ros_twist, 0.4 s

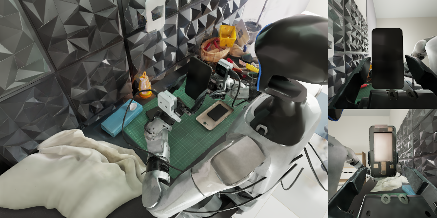R 222 -38 186, 3 87 50, 100 -3 -2, 82. L 219 4 227, -1 -85 53, -100 1 0, 74. Camera -38 367 663, 45 -43 -78, -69 -73 0

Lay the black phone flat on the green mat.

right_twist: {linear: {x: 0.001, y: 0.001, z: -0.002}, angular: {x: 0.00, y: 0.00, z: 0.00}}
right_gripper: {position: 0.082}
left_twist: {linear: {x: 0.000, y: 0.000, z: 0.000}, angular: {x: 0.00, y: 0.00, z: 0.00}}
left_gripper: {position: 0.061}
